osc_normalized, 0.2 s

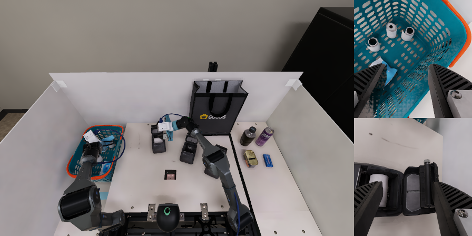R 496 112 258, 21 72 -66, 88 15 45, 62. L 379 435 268, 55 25 -80, 63 -75 20, 52. Camera -78 -1 1063, 64 -1 -76, -1 -100 0

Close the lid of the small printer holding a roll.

[-0.091, -0.008, 0.027, -0.004, 0.046, -0.004, -0.27, 0.021, 0.176, -0.023, 0.026, 0.014, 0.114, -0.10]
